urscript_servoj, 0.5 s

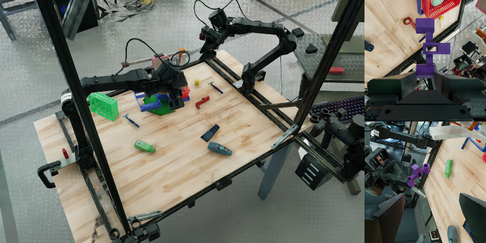R joints -47 53 50 -32 -56 45, 82 -190 295, -22 93 -31, 33 -22 -92, 56. L joints -13 95 86 -32 -26 26, -30 -3 269, 28 -77 -58, 78 -16 60, 26. Camera -791 462 1036, 57 -36 -74, -53 -85 0
servoj([-0.8187, 0.9246, 0.8784, -0.5532, -0.9777, 0.7815]) # right
rq_move(75) # right
servoj([-0.2251, 1.6566, 1.4996, -0.5672, -0.4595, 0.4537]) # left
rq_move(173) # left

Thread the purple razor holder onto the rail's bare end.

servoj([-0.7796, 0.8332, 0.7248, -0.1952, -0.9908, 1.2694]) # right
rq_move(73) # right
servoj([-0.1314, 1.6981, 1.5168, -0.2842, -0.3338, 0.7671]) # left
rq_move(255) # left
